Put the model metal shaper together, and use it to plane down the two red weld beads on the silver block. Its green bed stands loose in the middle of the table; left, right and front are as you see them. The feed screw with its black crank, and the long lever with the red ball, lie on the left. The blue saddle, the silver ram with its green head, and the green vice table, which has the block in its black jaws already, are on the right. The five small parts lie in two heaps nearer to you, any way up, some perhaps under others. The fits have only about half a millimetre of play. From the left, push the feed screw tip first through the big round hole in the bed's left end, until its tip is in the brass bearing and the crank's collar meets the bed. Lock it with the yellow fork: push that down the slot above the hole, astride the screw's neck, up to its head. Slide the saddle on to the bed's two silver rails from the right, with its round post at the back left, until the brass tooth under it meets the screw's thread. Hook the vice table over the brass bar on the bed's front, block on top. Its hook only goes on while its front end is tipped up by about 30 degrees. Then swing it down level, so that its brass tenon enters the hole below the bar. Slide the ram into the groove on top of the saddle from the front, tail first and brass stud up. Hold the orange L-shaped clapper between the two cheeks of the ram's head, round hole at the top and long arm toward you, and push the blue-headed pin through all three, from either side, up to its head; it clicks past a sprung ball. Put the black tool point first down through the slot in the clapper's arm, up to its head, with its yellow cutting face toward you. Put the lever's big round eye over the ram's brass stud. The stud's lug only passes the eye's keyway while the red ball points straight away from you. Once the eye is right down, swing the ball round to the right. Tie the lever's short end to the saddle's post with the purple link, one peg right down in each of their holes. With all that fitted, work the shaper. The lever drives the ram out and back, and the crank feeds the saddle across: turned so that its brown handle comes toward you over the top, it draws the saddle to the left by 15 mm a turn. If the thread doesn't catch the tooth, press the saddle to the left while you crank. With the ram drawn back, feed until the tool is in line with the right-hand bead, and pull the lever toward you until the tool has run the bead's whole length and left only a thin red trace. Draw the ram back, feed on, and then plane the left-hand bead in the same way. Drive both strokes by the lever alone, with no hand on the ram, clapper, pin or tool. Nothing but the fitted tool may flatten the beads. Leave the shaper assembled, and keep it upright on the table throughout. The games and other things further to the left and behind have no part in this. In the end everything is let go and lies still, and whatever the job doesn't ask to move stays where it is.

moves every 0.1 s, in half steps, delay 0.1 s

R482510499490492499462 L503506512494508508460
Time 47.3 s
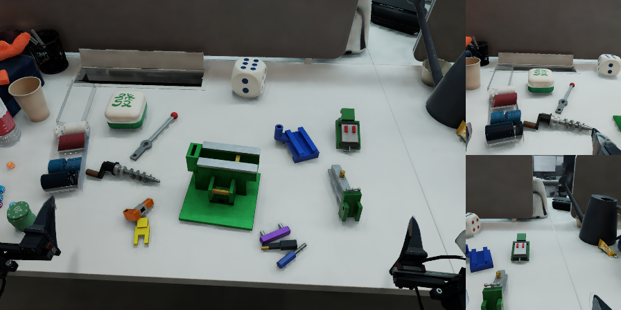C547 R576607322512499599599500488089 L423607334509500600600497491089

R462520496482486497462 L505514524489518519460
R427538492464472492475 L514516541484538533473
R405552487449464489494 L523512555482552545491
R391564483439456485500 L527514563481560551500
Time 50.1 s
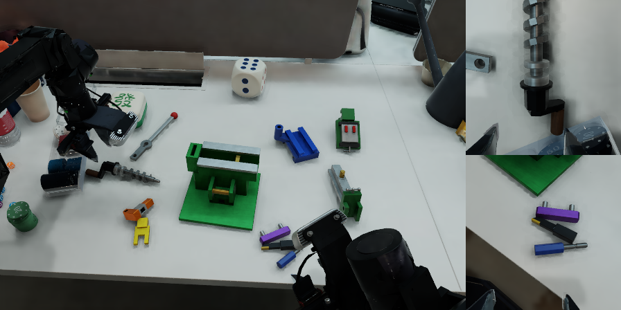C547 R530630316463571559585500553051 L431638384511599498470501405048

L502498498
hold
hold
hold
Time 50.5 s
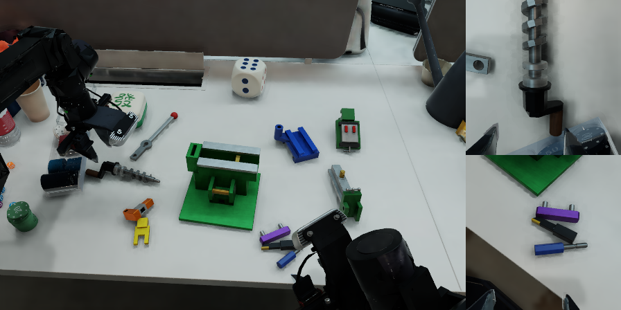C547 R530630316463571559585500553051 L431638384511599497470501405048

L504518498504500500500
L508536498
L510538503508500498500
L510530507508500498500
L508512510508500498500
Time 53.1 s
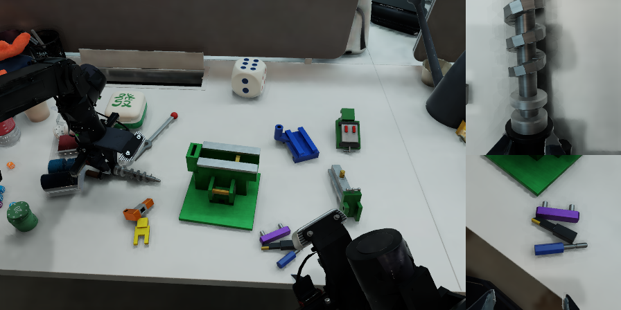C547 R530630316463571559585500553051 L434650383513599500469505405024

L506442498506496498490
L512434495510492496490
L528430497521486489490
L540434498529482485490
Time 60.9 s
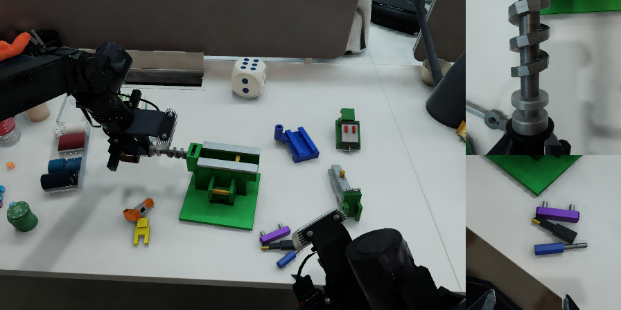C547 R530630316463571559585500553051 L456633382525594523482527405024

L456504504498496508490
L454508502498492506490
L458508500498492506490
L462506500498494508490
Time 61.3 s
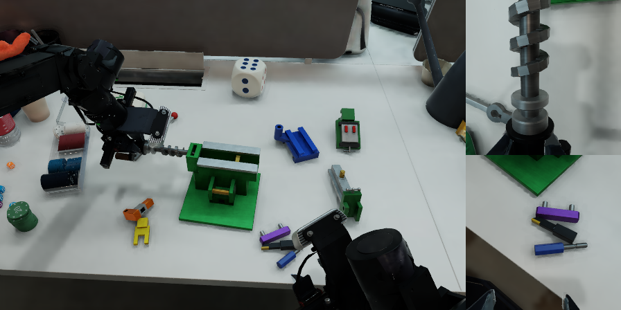C547 R530630316463571559585500553051 L453633383526594522482527405024

L468502502500496508490
L470500502500494508490
L470500502500494508490
L468500500499494510490
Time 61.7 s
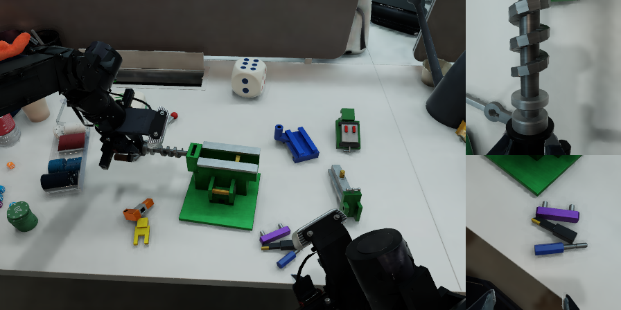C547 R530630316463571559585500553051 L452633383527594522483527405024

L472502499499496510490
L480502499498498506490
L492500500
hold
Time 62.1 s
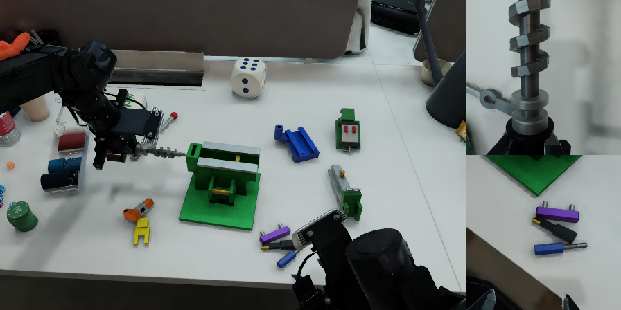C547 R530630316463571559585500553051 L449634383523595522484526405024

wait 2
L500498496498498500490
L499498490
L500498492
L502500494
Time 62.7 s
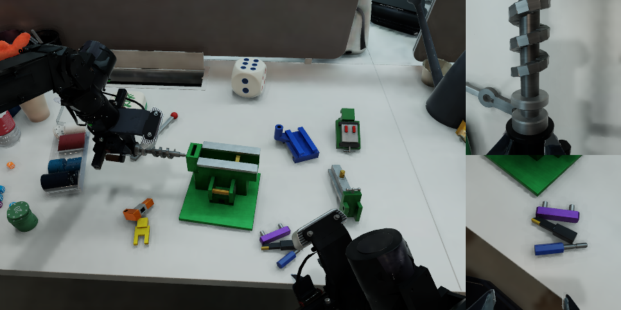C547 R530630316463571559585500553051 L448633382523595522484526405024

L502504496
L502504496
L502504498
hold
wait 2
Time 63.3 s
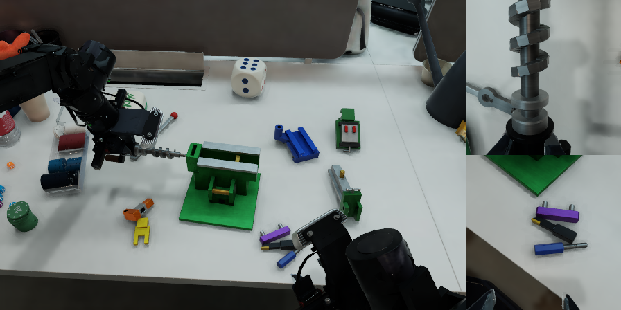C547 R530630316463571559585500553051 L449633381523595522484526405024

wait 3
L504500500
L506500498
L508500498
L508498500
L514498499
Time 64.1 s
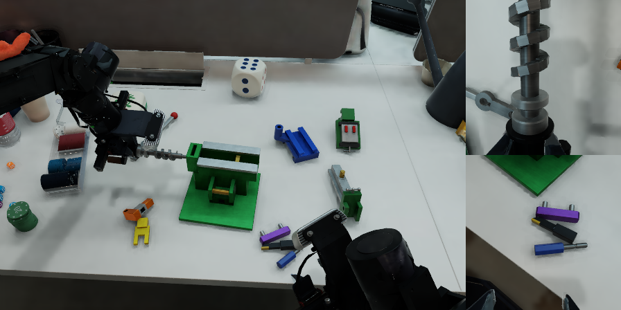C547 R530630316463571559585500553051 L450633381523595521484525405024

L520500497
L524502497
L522504495
L516502497
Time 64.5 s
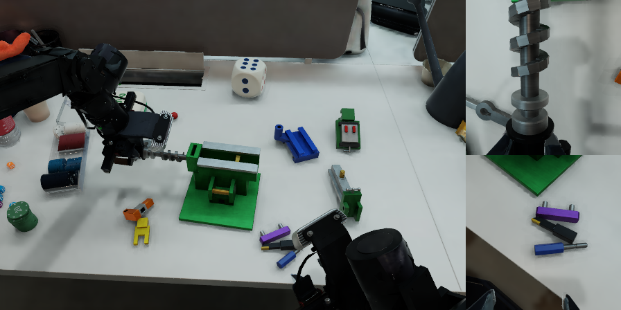C547 R530630316463571559585500553051 L453634380523595521484525405024

L512500499
L508496500
L508496498
L506492498
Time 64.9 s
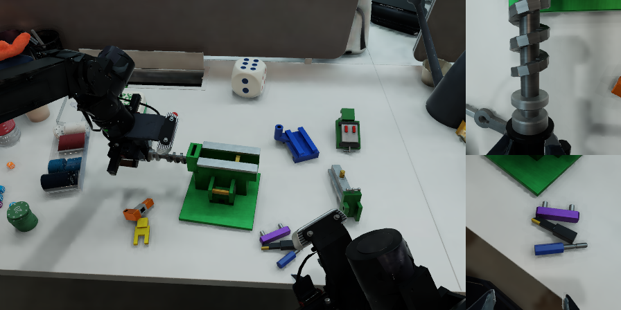C547 R530630316463571559585500553051 L456634379523595521484525405024

L506488498
L508488502
L510488505
L510494507
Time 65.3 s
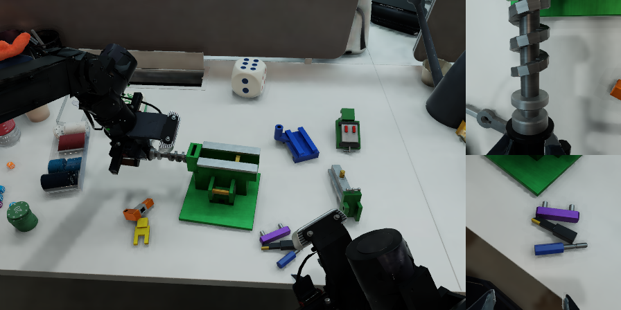C547 R530630316463571559585500553051 L457633379522595522484525405024

L510506507
L510508505
L510510501
L510506497
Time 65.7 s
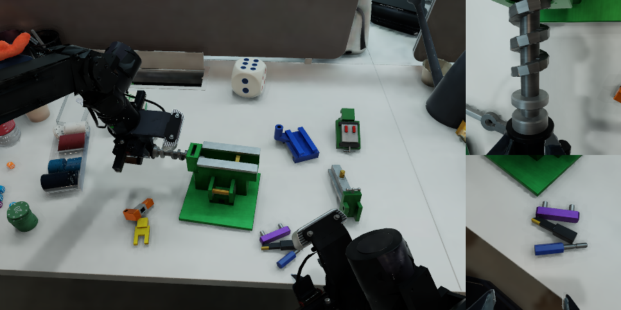C547 R530630316463571559585500553051 L458633380522595522484526405024

L508506494
L510502496
L512498497
L508500498
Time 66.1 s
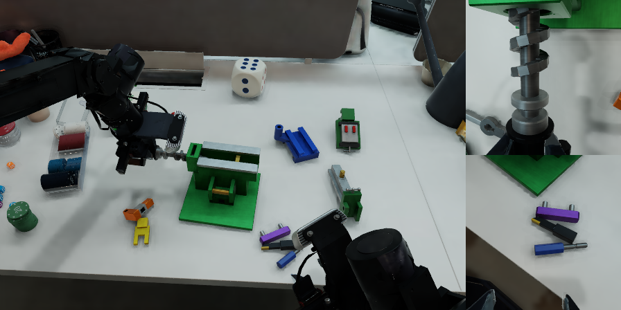C547 R530630316463571559585500553051 L460633380523595522484526405024

hold
hold
hold
L516500497
L532500492
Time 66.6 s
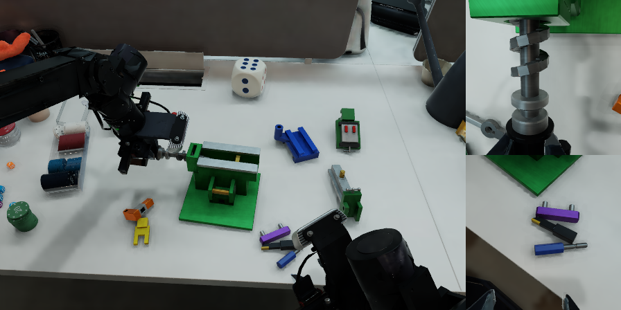C547 R530630316463571559585500553051 L461633379522595522484526405024

L542500492
L540502492
L532502494
L518502497
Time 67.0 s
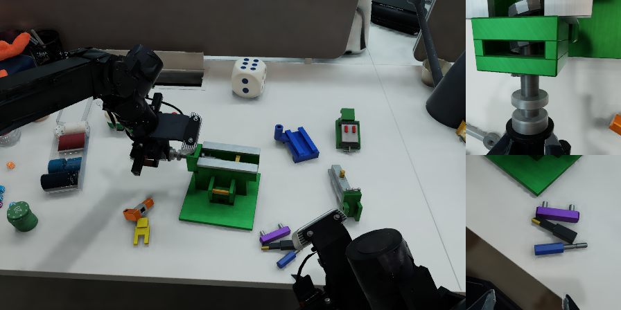C547 R530630316463571559585500553051 L467633378522595522484526405024

L514502497
L512502497
L516502497
L516502497
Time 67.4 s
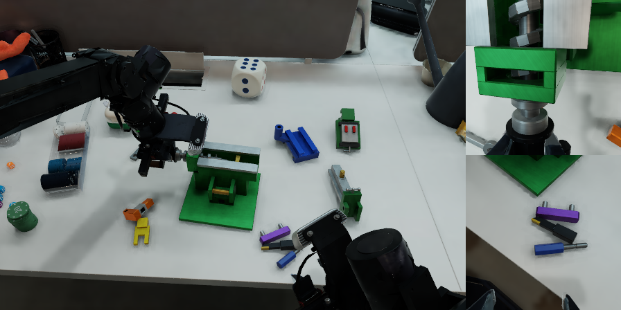C547 R530630316463571559585500553051 L470633378522595522484526405024

L518502497
L514502497
L512502497
L506502498
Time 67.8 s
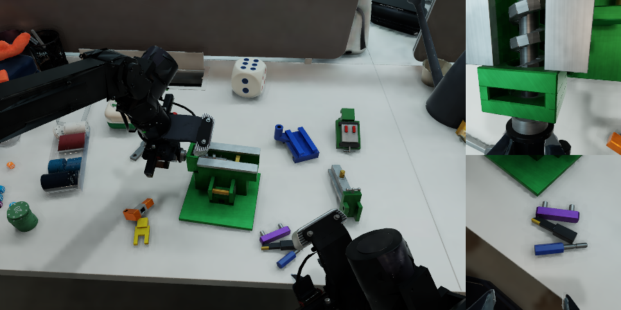C547 R530630316463571559585500553051 L472633377522595522484526405024

L504502498
L504502498
L504502498
L504502498
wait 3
L506502498498502498490
L510502497
L510502497498500498490
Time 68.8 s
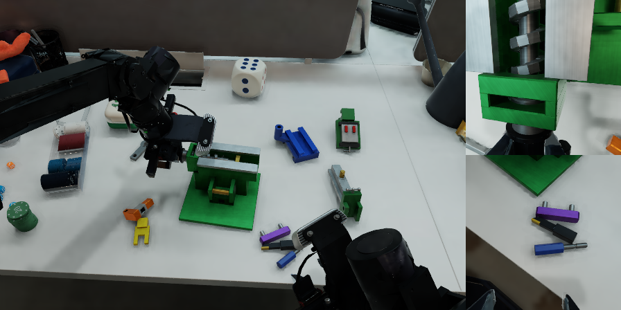C547 R530630316463571559585500553051 L473633377523595522484526405024

L510502497
L512500497
L514500497
L518500497
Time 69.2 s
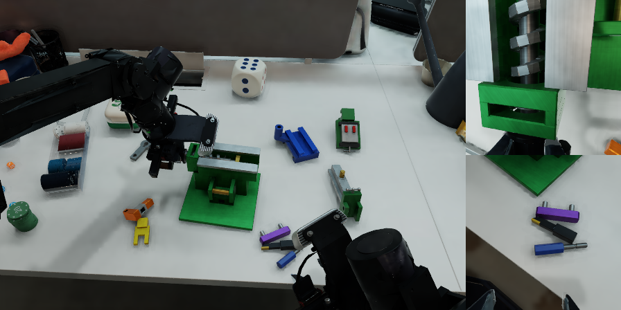C547 R530630316463571559585500553051 L474633377522595521485525404024

L520500497
L518502497
L510502497
L508502498
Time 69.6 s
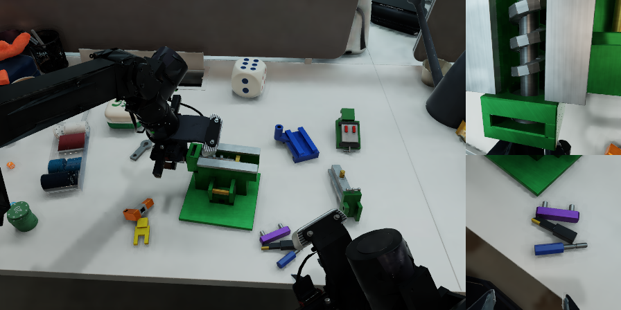C547 R530630316463571559585500553051 L476633377522595521484525404024

L508502498
L510502497
L508502498
L508502498
L508502498
L508500500
L508500500
L508500498
L508500500
L508500500
L508500500500502496514
L508500500500502496514
L506500500500502496512
L502500496
L502502494
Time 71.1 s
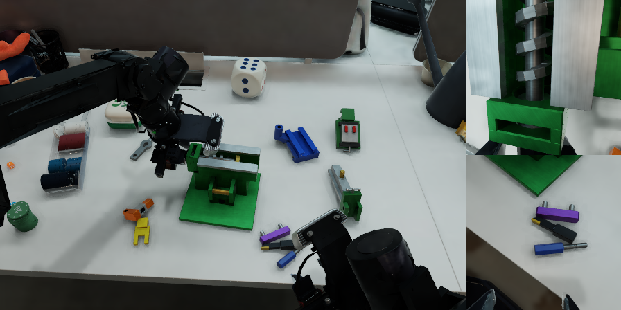C547 R530630316463571559585500553051 L477633377523595523485526405036

L502500494
L502500494
L496498498
L496498498
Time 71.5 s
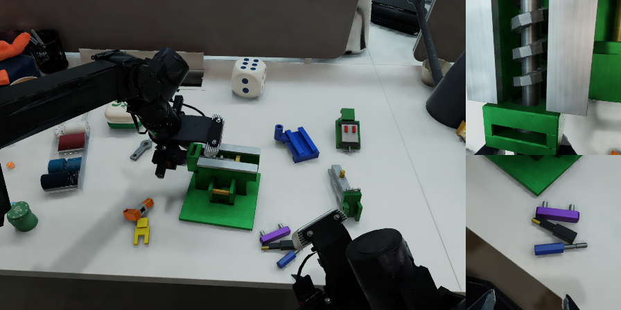C547 R530630316463571559585500553051 L477633377524595521484526405036

L494476492500500502500
L491454486500498504500
L483444477502490500514
L474448469504480496514
L456474454505460482508
